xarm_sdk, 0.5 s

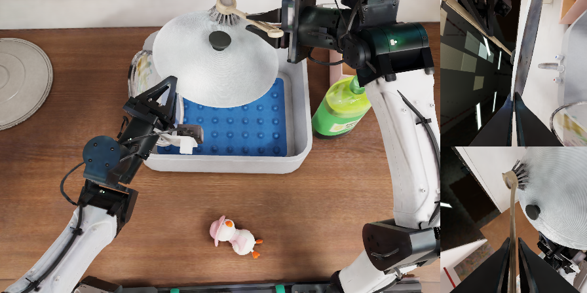R 432 -53 413, 43 83 -37, -65 0 -76, 14. L 376 90 322, 85 -50 16, 12 -11 -99, 3. Camera 31 16 894, 36 -2 -93, -3 -100 1
right.set_servo_cartesian([431.5, -52.5, 413.2, -115.7, 32.1, -41.7])
right.set_gripper_position(116)
left.set_servo_cartesian([375.5, 89.6, 321.9, -80.9, -2.1, -120.9])
left.set_gripper_position(29)

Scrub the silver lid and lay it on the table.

right.set_servo_cartesian([324.1, 22.2, 422.6, -118.1, 34.3, -43.5])
right.set_gripper_position(0)
left.set_servo_cartesian([374.9, 87.6, 319.9, -81.2, -1.7, -121.0])
left.set_gripper_position(0)
